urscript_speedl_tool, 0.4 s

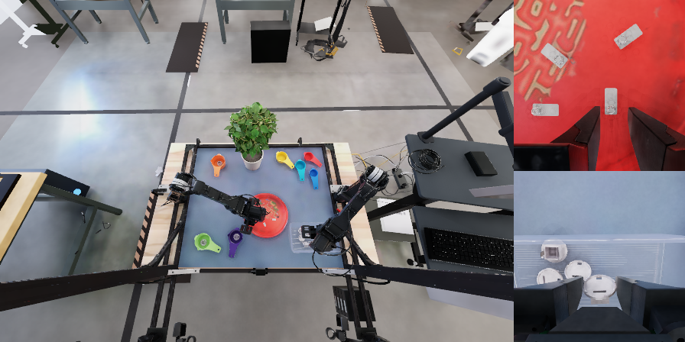R 303 966 104, -1 100 2, 100 1 0, 33. L -15 1000 181, 30 95 -7, -24 1 -97, 19. Camera 1035, 0 90 43, 100 0 0

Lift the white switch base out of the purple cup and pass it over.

speedl(in_tool([-0.003, 0.005, 0.042, -0.04, 0.00, -0.04]), a=5) # right
rq_move(255) # right
speedl(in_tool([-0.006, 0.033, -0.040, 0.00, -0.07, -0.07]), a=5) # left
rq_move(193) # left
